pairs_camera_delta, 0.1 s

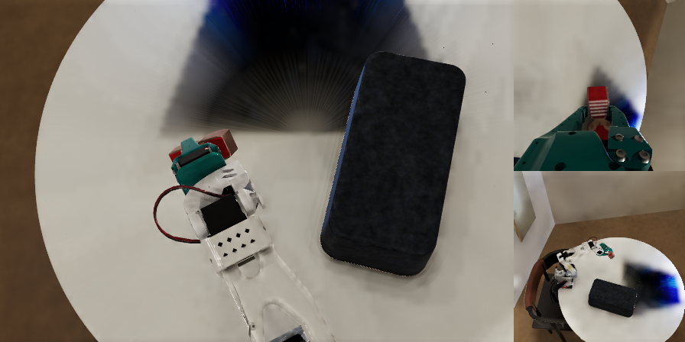R -67 -15 675, -23 -30 92, -36 -85 -37, 23. Camera 775, -7 -31 -95

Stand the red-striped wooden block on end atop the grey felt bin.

position x=+27 y=-21 z=-16 rotation rx=+3.7 ry=+5.2 rz=-4.2 grip=-23
